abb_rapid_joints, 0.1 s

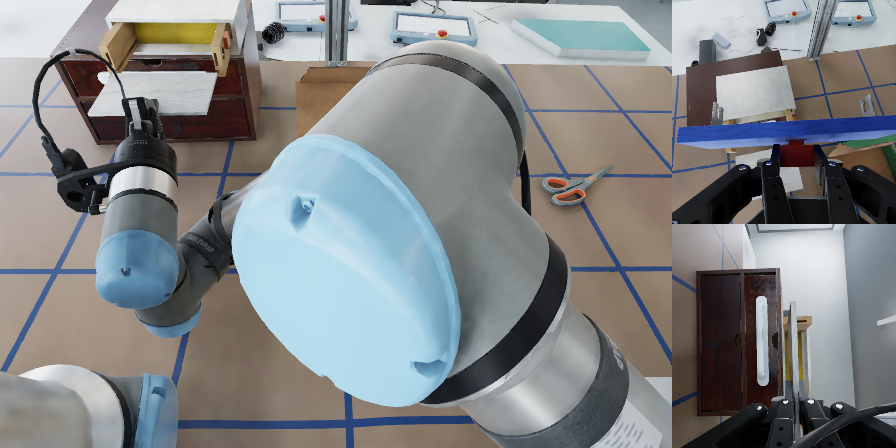R joints 151 -33 81 -230 -138 -91, 452 289 223, 98 22 0, 0 -1 100, 6. L joints -88 -77 -89 -74 84 10, 517 230 502, 49 -9 -87, -18 -98 0, 36. Camera -78 32 577, 65 -3 -76, -2 -100 2
T_ROB_R: MoveAbsJ [150.7,-33.1,80.7,-229.8,-137.5,-91.3], vmax, fine, tool0;
T_ROB_R: g_MoveTo 5.7;
T_ROB_L: MoveAbsJ [-87.9,-77.1,-88.8,-74.0,83.8,9.9], vmax, fine, tool0;
T_ROB_L: g_MoveTo 36.1;

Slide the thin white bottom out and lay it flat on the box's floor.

T_ROB_R: MoveAbsJ [150.8,-33.1,80.8,-229.7,-137.6,-91.2], vmax, fine, tool0;
T_ROB_R: g_MoveTo 0.0;
T_ROB_L: MoveAbsJ [-87.7,-77.0,-88.9,-74.0,83.7,10.0], vmax, fine, tool0;
T_ROB_L: g_MoveTo 0.2;
